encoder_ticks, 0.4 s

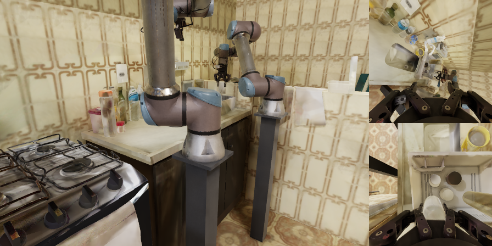R joints 49 -53 72 72 88 -130, 483 -623 330, 0 3 -100, 100 -1 0, 57. L joints 37 -106 112 -150 -102 -261, 388 0 674, 30 -76 -58, 22 -54 81, 87. Camera -404 1016 546, 59 -76 -28, -79 -61 0
2604,1442,2869,2872,3052,570,57,2470,842,3322,341,887,-918,87

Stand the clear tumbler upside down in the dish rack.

2594,1510,2952,2740,3033,560,17,2470,842,3322,341,887,-918,88
